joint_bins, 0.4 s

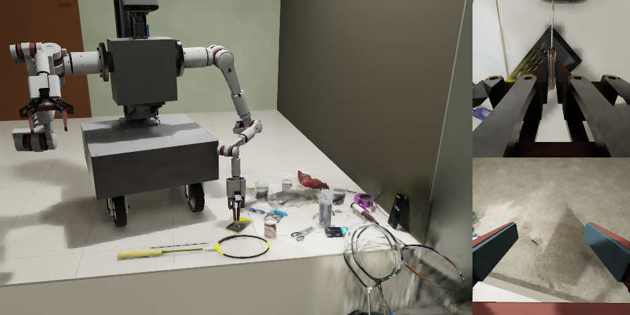R joints 153 -77 -83 -98 11 112 -5, 723 -405 644, 77 -1 -64, -1 -100 1, 78. L joints -85 -67 137 -106 -10 84 -38, 392 316 54, 5 -1 -100, -19 -98 0, 8. Torso joints 11. Base. Camera 1967 -373 977, -86 38 -34, 40 92 0

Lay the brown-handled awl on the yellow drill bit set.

128 128 128 128 128 128 128 255 128 126 127 136 129 123 129 0 128 128 128 128
